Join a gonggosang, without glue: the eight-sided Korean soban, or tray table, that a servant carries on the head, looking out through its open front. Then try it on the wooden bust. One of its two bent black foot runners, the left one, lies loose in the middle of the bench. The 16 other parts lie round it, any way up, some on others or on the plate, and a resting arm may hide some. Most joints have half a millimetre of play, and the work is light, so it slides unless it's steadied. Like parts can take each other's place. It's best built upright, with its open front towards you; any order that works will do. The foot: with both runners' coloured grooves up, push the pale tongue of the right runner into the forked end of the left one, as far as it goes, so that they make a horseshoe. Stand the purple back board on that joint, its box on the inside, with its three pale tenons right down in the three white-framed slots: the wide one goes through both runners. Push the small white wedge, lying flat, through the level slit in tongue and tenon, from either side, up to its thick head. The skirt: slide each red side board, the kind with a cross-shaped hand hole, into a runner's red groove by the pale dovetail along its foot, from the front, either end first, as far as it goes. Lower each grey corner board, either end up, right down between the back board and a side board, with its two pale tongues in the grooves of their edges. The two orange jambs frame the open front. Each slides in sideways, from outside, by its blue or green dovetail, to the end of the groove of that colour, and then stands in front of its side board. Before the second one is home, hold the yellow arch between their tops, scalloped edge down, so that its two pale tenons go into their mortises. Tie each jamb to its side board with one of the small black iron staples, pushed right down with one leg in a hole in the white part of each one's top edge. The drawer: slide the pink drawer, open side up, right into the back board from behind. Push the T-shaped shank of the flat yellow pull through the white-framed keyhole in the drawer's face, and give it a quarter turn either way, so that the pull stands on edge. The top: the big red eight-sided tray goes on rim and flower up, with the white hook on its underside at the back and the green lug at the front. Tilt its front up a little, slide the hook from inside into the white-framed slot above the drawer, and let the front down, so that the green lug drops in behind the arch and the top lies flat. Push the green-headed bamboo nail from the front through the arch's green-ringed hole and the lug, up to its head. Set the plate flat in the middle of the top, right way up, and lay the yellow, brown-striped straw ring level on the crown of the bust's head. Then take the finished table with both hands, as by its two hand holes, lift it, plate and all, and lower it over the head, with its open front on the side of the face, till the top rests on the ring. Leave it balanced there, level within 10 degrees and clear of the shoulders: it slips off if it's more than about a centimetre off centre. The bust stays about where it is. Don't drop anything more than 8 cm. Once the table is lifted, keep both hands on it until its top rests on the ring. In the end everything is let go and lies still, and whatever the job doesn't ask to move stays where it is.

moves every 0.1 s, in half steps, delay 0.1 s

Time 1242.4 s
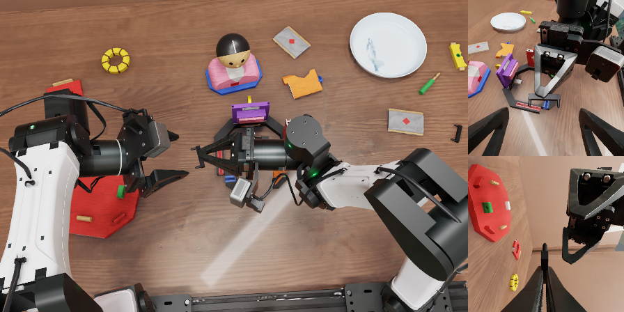C571 R483670308400507501493400505005 L474660303584551519525495403069

R528472507516514470496
R532474515519514467496 L510506497487502494500
R533470523520514465496 L518512494473502492500
R530458529525512469496 L536532493465500490491
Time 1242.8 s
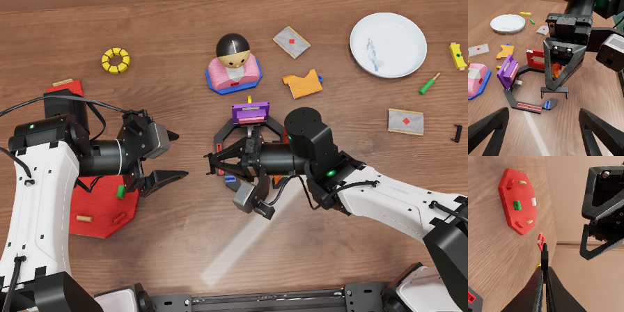C571 R488671306405531505470406514005 L474661303584551518524495403069

R529454531527510473496 L553548491462498490491
R525460533525510479496 L558556485457498489495
R529464534520510478496 L563566479450496489500
R534468532516510474496 L568568482452494490500
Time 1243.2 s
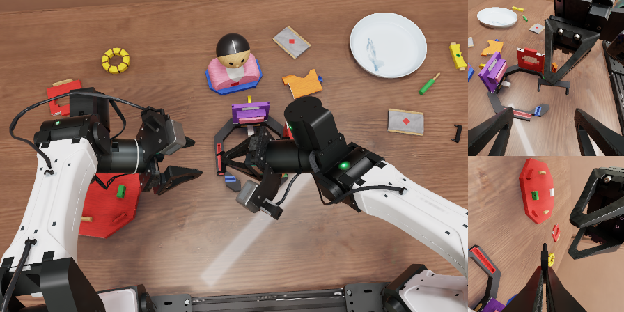C571 R493670306414549511452413513005 L480666304586550511522483404060

R532466531516510477496 L566562481453494491500
R531462532517510478496 L563564479449494493500
R535466530514510476496 L563570481449494493500
R534468532513510477496 L557570479453494495500
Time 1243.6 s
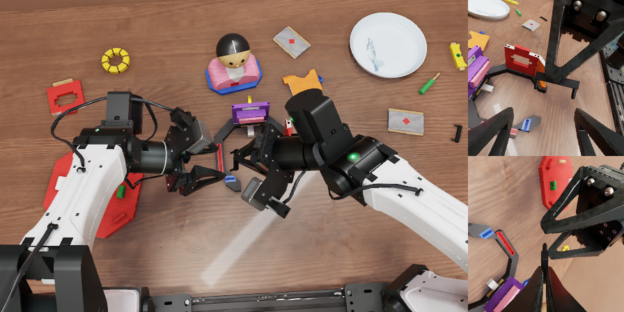C571 R499669307424564515439423517005 L491673305588547505521472406060

R532474533510510477496 L556576475450494496500
R534484532506512474496 L553580475450496499500
R530490529504512475496 L546578475450496499500
R536492531504514470496 L533568488457496499500
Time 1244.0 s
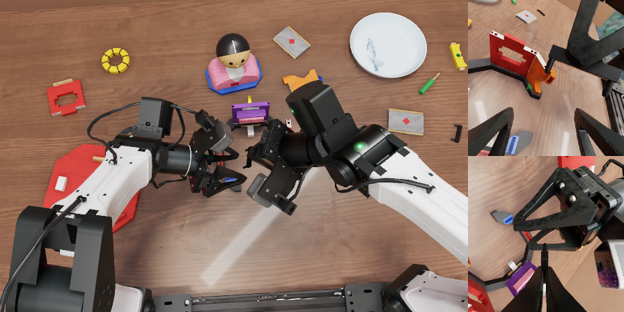C571 R504669308435574517429433521005 L499681305589545500520460411060

R543498529501516463496 L523556500466496498500
R546502532502516458496 L516540500476498499500
R548504536504516457496 L511520499486498499500
R548510536505514455496 L510504497493500499500
